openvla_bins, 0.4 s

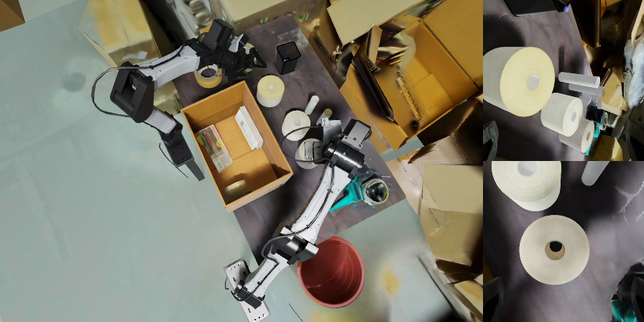R 267 -39 908, 3 -16 99, 100 -8 -4, 98. L 44 -319 984, 82 15 55, 57 -8 -82, 98. Camera 1047, 0 -24 -97

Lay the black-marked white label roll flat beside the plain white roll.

128 124 112 136 132 127 255 128 128 128 128 128 128 255
